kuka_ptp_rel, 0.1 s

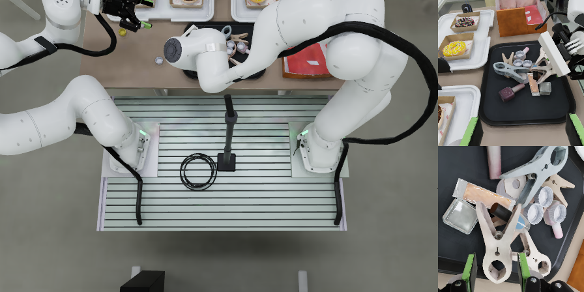R joints 34 12 39 -122 -36 111 64, 247 27 63, 33 -36 -87, 41 -78 47, 48. L joints -54 -58 59 -157 -21 127 96, 352 251 216, -2 -90 -44, -100 2 0, 88. Camera -315 8 1108, 22 1 -98, 1 -100 -1

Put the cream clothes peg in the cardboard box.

R: PTP_REL {A1 -0.07, A2 0.31, A3 -0.20, A4 -0.26, A5 -0.38, A6 0.48, A7 0.21}
R: GRIP(47.8)
